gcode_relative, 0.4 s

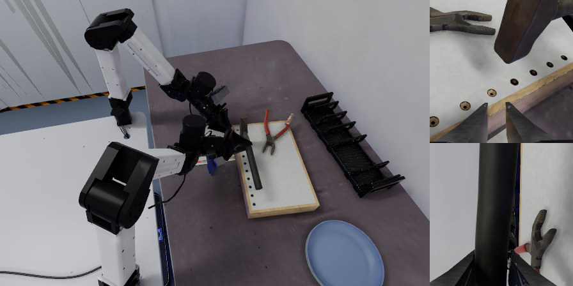R 399 -9 131, 98 -9 -20, -19 8 -98, 21. L 373 89 82, 56 -69 -46, -67 -70 24, 12. Camera 209 -374 719, 13 55 -82, 97 -23 0

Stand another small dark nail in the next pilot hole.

T1 G91 G1 X0.7 Y0.9 Z0.6 A0.0 B0.0 C0.0 S0.0
T2 G91 G1 X-5.6 Y12.8 Z0.2 A-1.1 B11.5 C11.1 S12.0
